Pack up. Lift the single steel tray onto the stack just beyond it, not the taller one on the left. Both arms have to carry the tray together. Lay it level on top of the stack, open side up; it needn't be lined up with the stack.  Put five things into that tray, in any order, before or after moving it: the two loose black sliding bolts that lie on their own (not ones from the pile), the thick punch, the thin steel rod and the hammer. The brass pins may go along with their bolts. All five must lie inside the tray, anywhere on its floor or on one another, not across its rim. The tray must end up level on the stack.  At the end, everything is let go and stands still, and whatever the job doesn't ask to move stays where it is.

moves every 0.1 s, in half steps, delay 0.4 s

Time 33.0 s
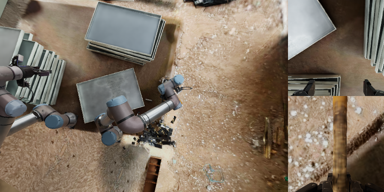C582 R561785310500600500419500441027 L327701326513589543404500529088

hold
hold
R504504501
R506504500
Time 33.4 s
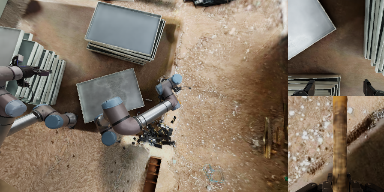C582 R557781310500600500419500442027 L327701326513589543404500529088

R506504500
R489504510500498500490
R442504534500492500490
R369502569499484498490
R278500601500474500490
R301496587499478498490
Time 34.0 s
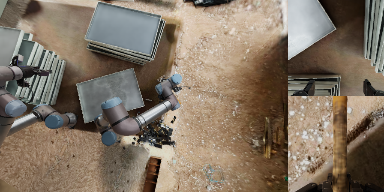C582 R557781310500600500419500442027 L327701326513589543404500529088

R232498595500470500490
R292498567500476500490
R217502567500468500490
R279502544500476500490
